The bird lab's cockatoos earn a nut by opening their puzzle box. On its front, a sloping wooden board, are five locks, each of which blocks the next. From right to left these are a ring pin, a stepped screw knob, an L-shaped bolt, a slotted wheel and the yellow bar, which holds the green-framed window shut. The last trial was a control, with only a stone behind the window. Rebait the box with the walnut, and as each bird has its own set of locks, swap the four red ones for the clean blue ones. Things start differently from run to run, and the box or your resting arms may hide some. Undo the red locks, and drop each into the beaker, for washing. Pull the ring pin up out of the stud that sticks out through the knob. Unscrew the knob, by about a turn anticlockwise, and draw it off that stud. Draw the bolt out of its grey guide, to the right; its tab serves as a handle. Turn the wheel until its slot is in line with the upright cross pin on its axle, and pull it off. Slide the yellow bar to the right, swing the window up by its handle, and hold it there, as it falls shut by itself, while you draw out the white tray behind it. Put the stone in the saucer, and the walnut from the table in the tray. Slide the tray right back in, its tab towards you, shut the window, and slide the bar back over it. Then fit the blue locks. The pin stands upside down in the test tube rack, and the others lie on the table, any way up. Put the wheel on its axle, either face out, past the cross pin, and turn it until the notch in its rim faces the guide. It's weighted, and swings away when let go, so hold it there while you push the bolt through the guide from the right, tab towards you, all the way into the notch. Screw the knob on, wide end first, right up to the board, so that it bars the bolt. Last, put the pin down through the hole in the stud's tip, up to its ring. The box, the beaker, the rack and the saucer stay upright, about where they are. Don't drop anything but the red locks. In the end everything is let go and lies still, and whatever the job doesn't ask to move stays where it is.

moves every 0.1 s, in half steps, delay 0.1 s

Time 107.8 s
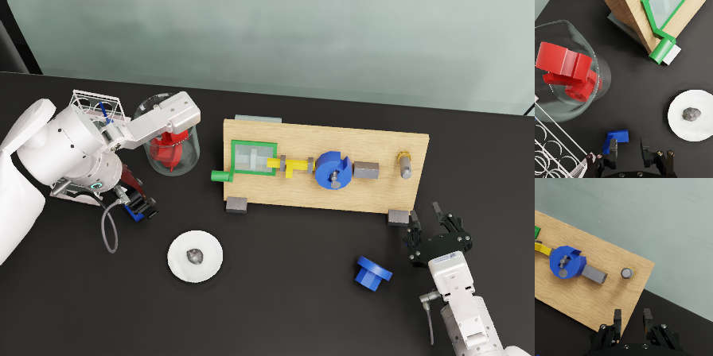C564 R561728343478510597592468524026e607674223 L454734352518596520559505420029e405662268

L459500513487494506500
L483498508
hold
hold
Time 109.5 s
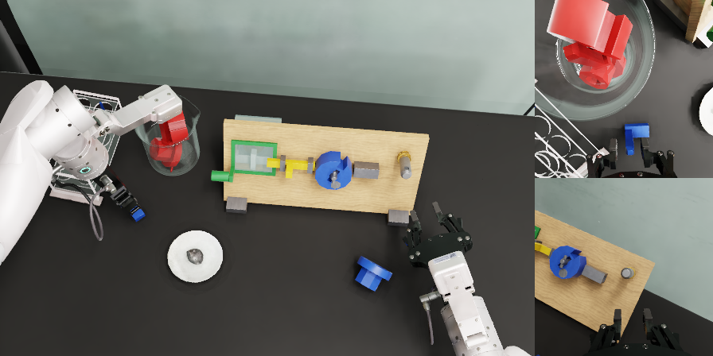C564 R561728343478510597592468524026e607674223 L448744355513598512563501422024e416660273

L500502498500500500483
L500502498500500500492
L500502498498500500492
L498502498498498500492
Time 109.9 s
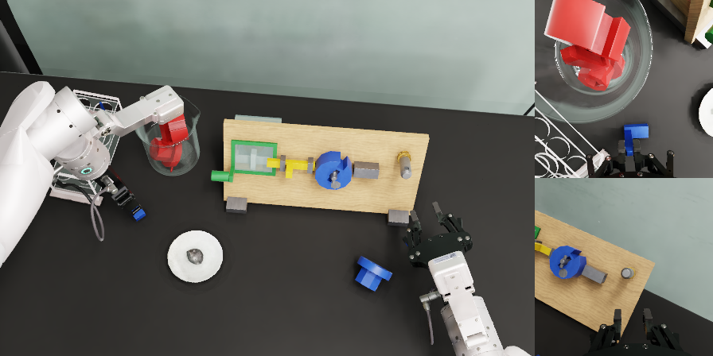C564 R561728343478510597592468524026e607674223 L448744355514598511563500422009e416661273

hold
hold
hold
hold
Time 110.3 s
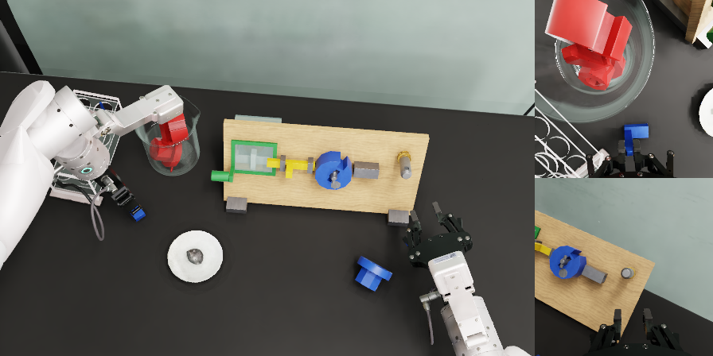C564 R561728343478510597592468524026e607673223 L448744355513598511563500422009e416660273

R472482487497490510500 L502472498
R446462472492480521500 L504442498502500498492
R427440463492472531500 L533426490516500484492
R418430460490468535500 L560428477529498470492
R414430458490468535500 L579438456534500462492
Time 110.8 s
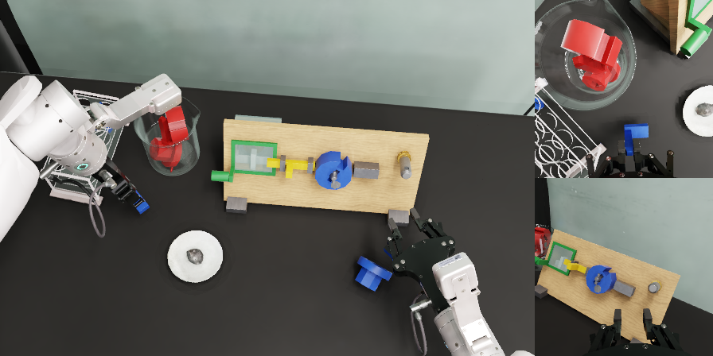C564 R549721337461511592590485540026e610670220 L452734354520596519564501423009e407661269

R414428458490468535500 L588442449537500457492
R414428456490468535500 L592444446539500455492
R416428456490470533500 L590446447539500453492
R431444466493476527500 L590446445537498453492e468564419
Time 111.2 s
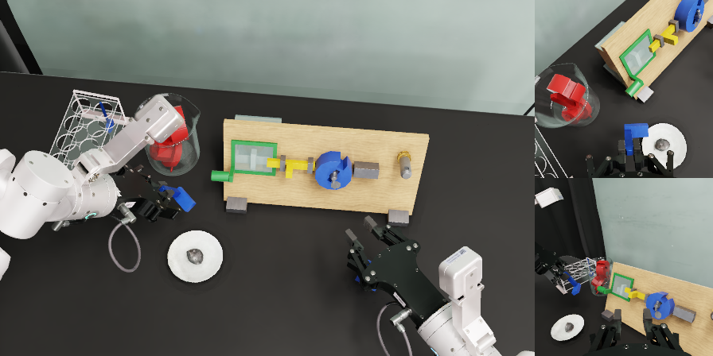C564 R531708327439505579579512560026e613667218 L470721346546577544566503425009e392676253

R449456476494480521500 L588448445535498455492e479554426
R472478489497490510500 L588448445535500457492
R490490497e498510496 L590448445537500457492
R496496498e500510496 L590450445537498457492
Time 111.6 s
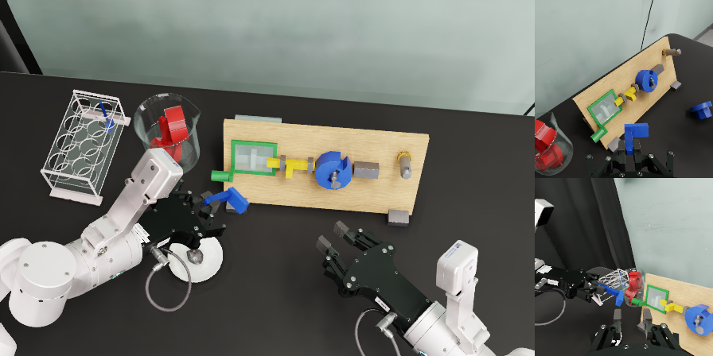C564 R523701323431500572570522568026e613667218 L488708336565544562568503427009e389688239

R496498498 L592450442535498455492
R496498500 L575462453526500465492
L558474463519502474492
L528486484510500487492
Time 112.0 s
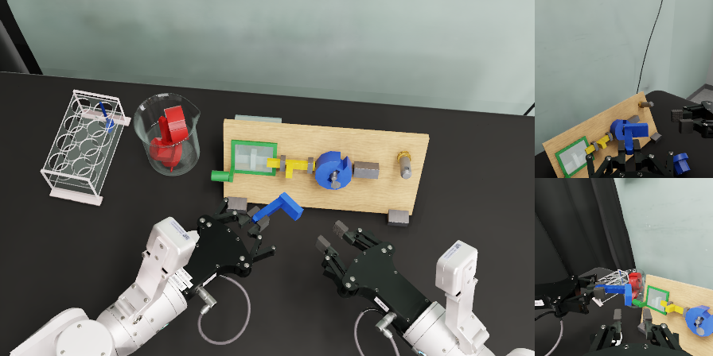C564 R523701323431500572570522568026e613667218 L503698327572509569569502428009e393697230

L511500495
hold
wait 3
R489502511
R480502521
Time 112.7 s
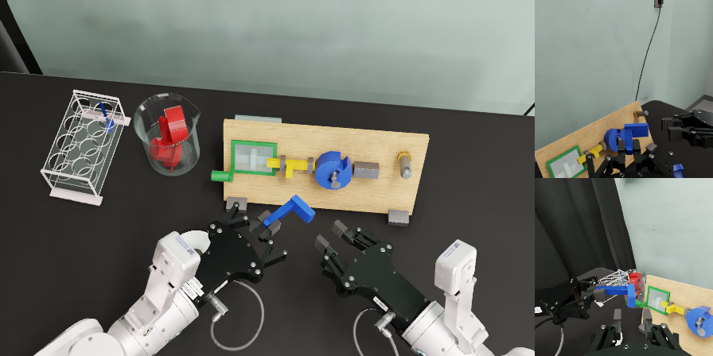C564 R522701324431500572570523568026e612668219 L506697326572505569569501428010e395699229

R476498521500500502500
R482496518
R491498511
R495498509
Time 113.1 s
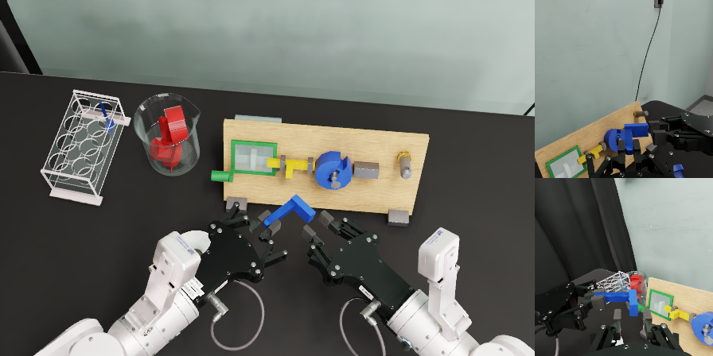C564 R518701327430500572570523568026e610670222 L506697326572505569569501428010e395699229

R493498511
R490498513
R490496513
R489498511
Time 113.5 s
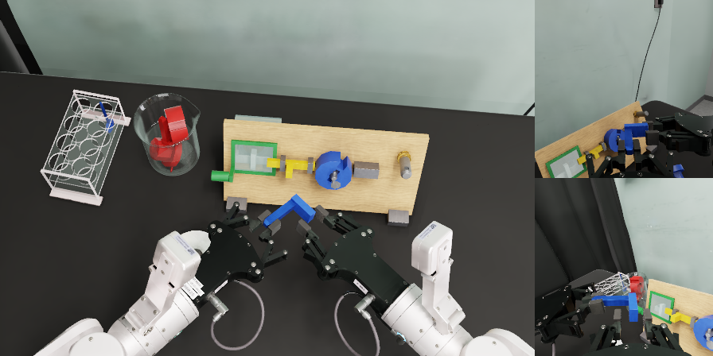C564 R517701329430500572570523568026e609671223 L506697326572505569569501428010e395699229

R493498509
R498498504500502502474
R500498502500502500474
R500498500500500500485
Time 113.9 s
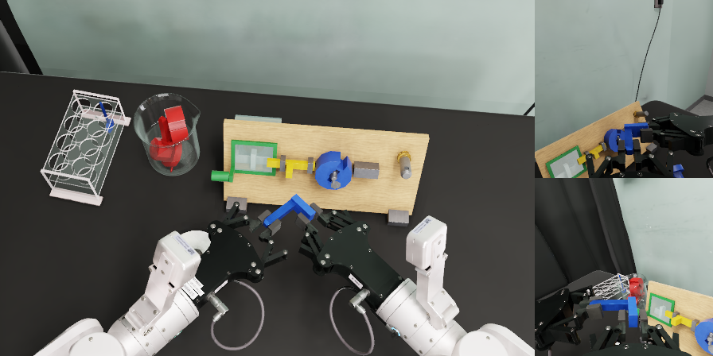C564 R516701330431499573571523567009e608671225 L506697326572505569569501428010e395699229

R498498498500498500492
R500498498500500500492
R500498500500500500492
hold
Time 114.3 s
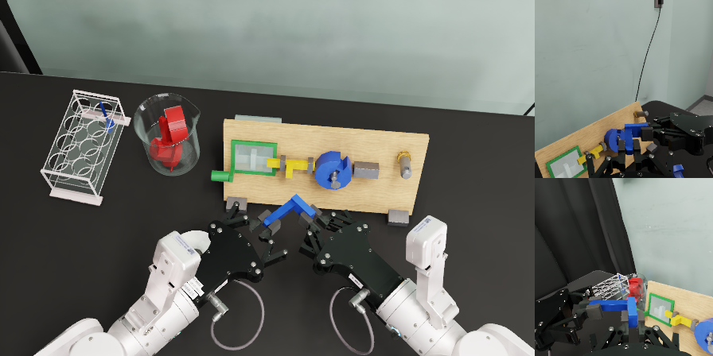C564 R516701330431500573571523567009e608671225 L506697326572505569569501428009e396699229

hold
hold
hold
L500500500500500500520
L500500500500500500520
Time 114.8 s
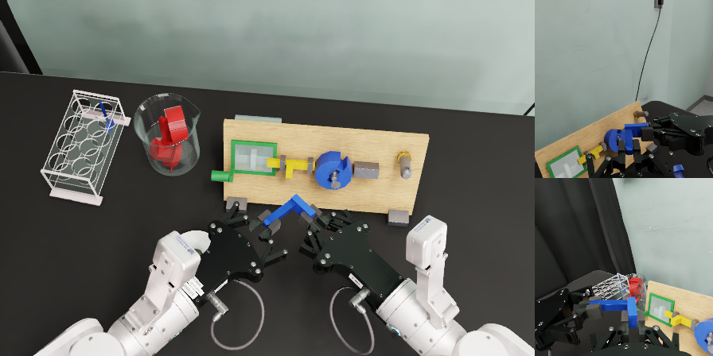C564 R516701330431500572570523567009e608671225 L506697326572505569569501428011e396699229

L500500500500500500516
hold
hold
hold
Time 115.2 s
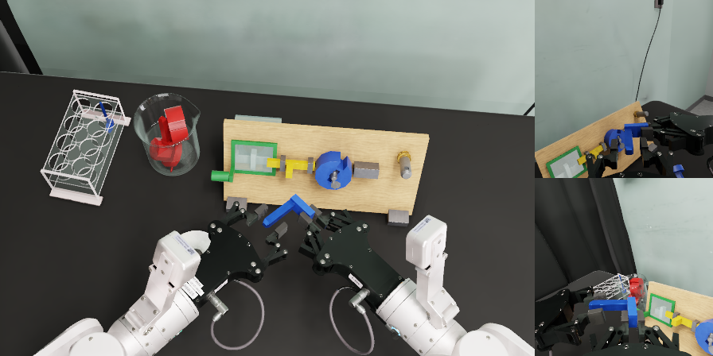C564 R516701330431500572570523567009e608671225 L506697326572505569569501428027e395699229

hold
L477500479
L457498459
R529516488493516493492 L476526489514500516540
R560532477486532486492 L511552527530502531540
R578548460479542478492 L539568556539504540533
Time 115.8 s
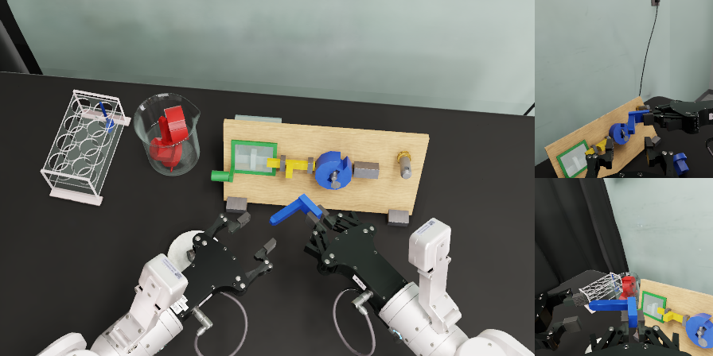C564 R520703330438504578577523560009e609670222 L502700323572504570569512428048e392697227

R585552455477548477492 L551570568541504541514
R587550455477548477492 L553572574541502541500
R587552457475548477492 L554572576544502543500
R585552484477546479492 L554572576544504543500
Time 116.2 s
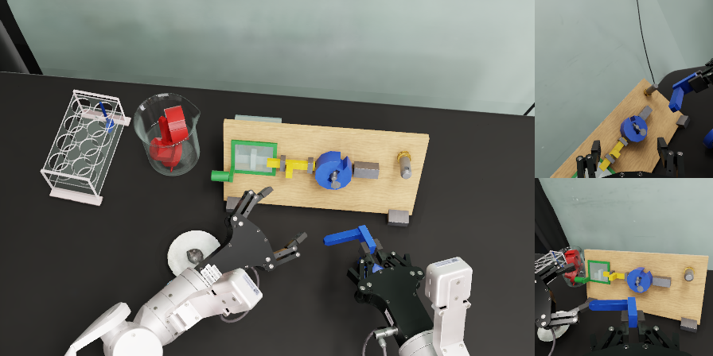C564 R539713323472526592596515525010e614666215 L512714336572505569557553438071e403699239

R581554506477542479492 L554570576542502543500
R561544551484530484492 L544556563532502534500
R541528588493518491492e466536549 L534542546525502525500
R531520605497512494492e460536551 L515522526514500512500
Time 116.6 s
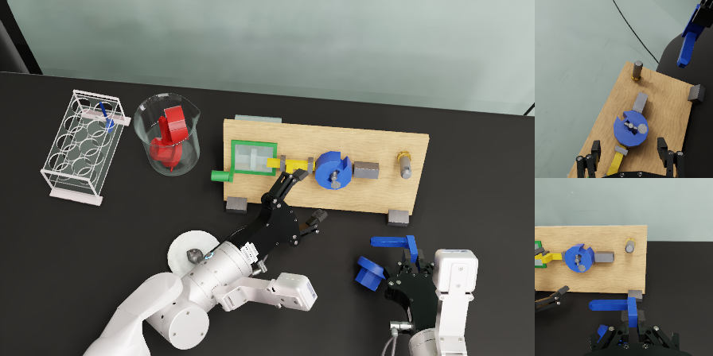C564 R555724330502541591600502496010e610669220 L522728350572505569536583457071e419697250

R525524606498510498492 L505508509
R520520594498506498492
R518516582500504498492
R512514563
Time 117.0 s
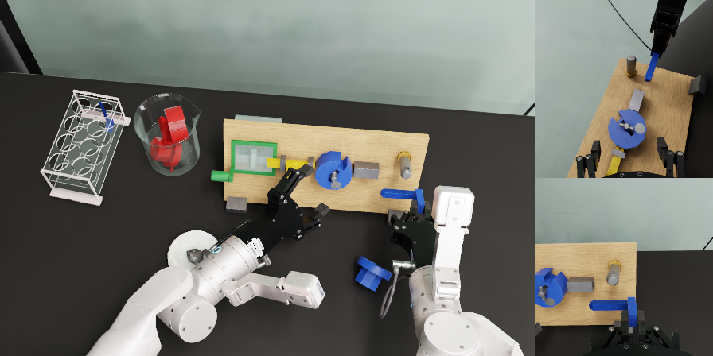C564 R559728347507543590600501492010e604674229 L523729351572505569534584458071e423696252

R506516548
R501508526
R501502510
hold
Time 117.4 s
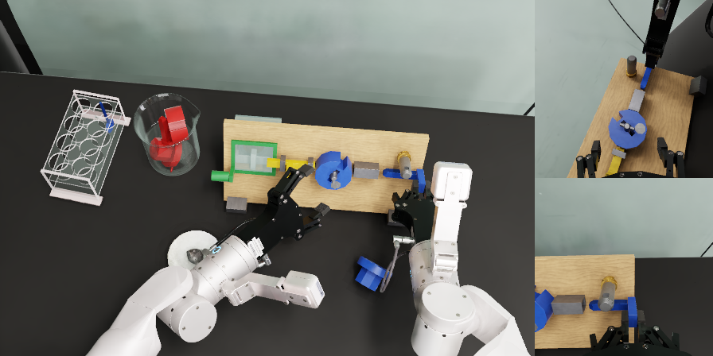C564 R561731355508543590600501491010e599676233 L523729351572505569534584458071e423696252

hold
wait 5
L507502507499496492500
L516504514498492482500
L520506516498492482500
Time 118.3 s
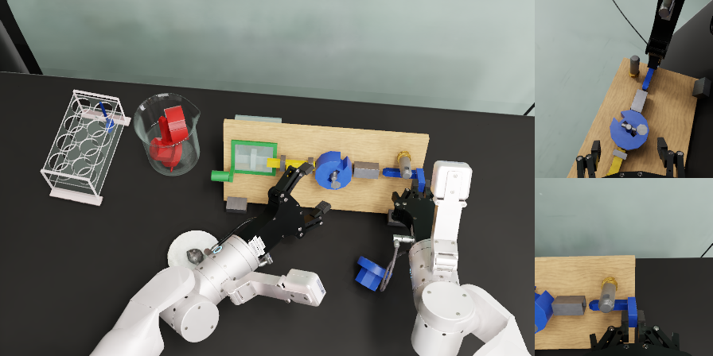C564 R561731355508543590600501491010e599676234 L524728353570501571541582459071e426696252

L516508514499494488500
L512506513499494492500
L507502509499496494500
L507500509
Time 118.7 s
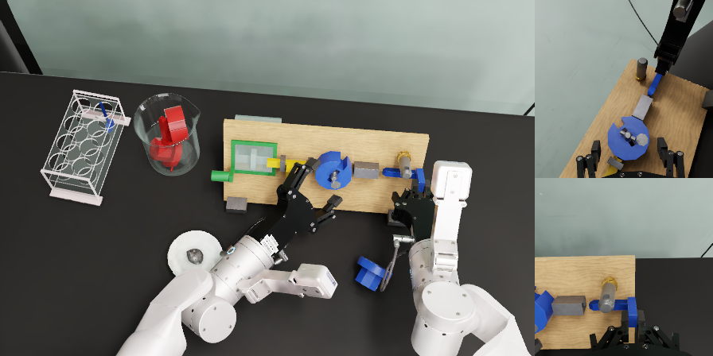C564 R561731355508543590600501491010e599676234 L527729355568496574548578460071e434697253

L508500513
L510498513
L509498511
L505498507500500500495
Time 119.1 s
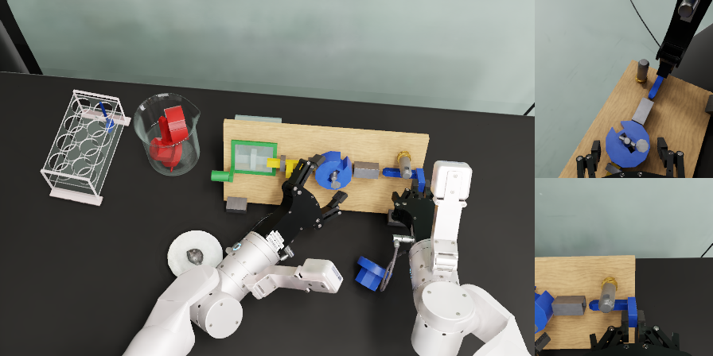C564 R561731355508543590600501491010e599676234 L529729357567496574548578460071e438696253

L500498504500500500495
L498500502500500500494
L498500500500500500494
L500500500500500500494
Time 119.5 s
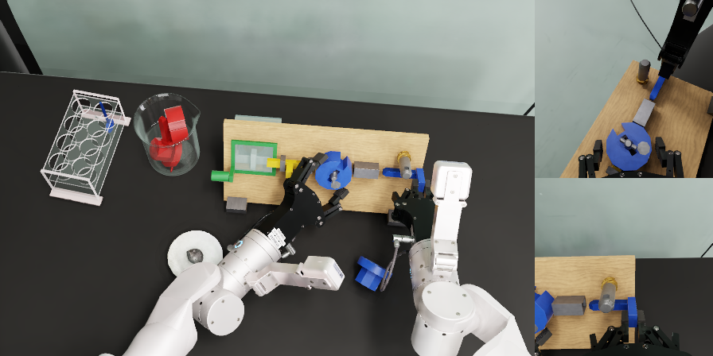C564 R561731355508543590600501491010e599676234 L529729357568496574548578460064e439695254

L500500500500500500494
L498502500498498500494
L498502500498500500494
L500502500500500500494
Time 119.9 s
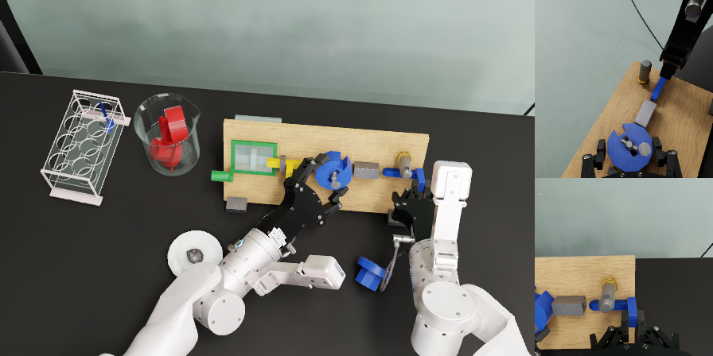C564 R561731355508543590600501491010e599676234 L529729357567496574548578460056e439695254

L498502500500500500494
L502500500500500500494
L502498500500500500495
L500500500500500500495
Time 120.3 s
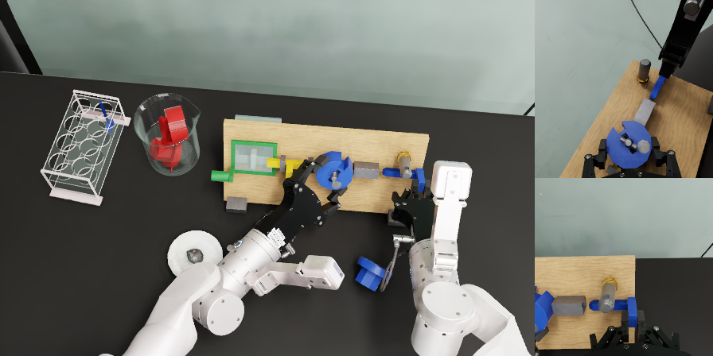C564 R561731355508543590600501491010e599676234 L529729358567496574548578460054e439695254

L500500500500500500507
hold
hold
hold
